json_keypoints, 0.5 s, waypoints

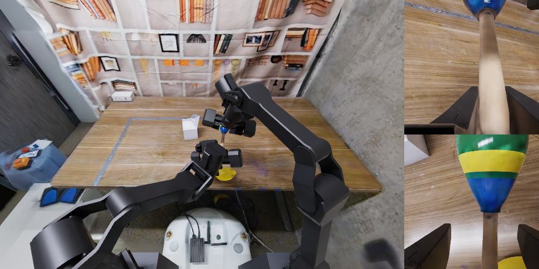R 434 -55 218, 43 10 -90, -17 -97 -19, 43. L 374 -42 163, 85 -38 -37, -23 -90 38, 13. Camera -3 30 641, 70 1 -72, 0 -100 -1
{"right": {"points": [382.4, -67.8, 325.9, 439.3, -24.8, 224.3, 428.5, -86.0, 212.1]}, "left": {"points": [272.6, 3.3, 207.2, 370.5, -56.9, 168.9, 378.3, -26.9, 156.4]}}

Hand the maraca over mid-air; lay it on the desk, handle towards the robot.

{"right": {"points": [383.3, -67.3, 325.3, 440.1, -23.9, 223.7, 429.1, -86.3, 211.3]}, "left": {"points": [321.1, 153.6, 163.5, 425.3, 125.7, 109.9, 427.2, 145.6, 107.0]}}
